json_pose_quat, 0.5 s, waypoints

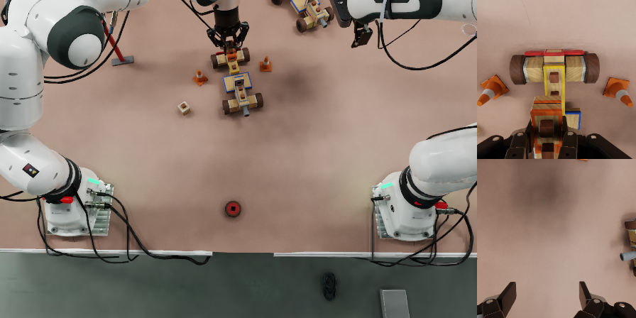R 467 -348 186, 0 0 -100, 97 24 0, 77. L 454 40 123, -25 -6 -97, 25 -97 0, 32. Camera -264 -1 1123, 31 1 -95, 1 -100 0
{"right": {"position": [0.467, -0.348, 0.186], "rotation": [0.001, -0.616, -0.787, 0.000], "gripper": 0.077}, "left": {"position": [0.454, 0.040, 0.123], "rotation": [0.016, 0.983, 0.126, -0.130], "gripper": 0.032}}

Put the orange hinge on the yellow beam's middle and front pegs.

{"right": {"position": [0.466, -0.348, 0.186], "gripper": 0.078}, "left": {"position": [0.476, 0.039, 0.098], "rotation": [0.012, 0.982, 0.132, -0.133], "gripper": 0.000}}
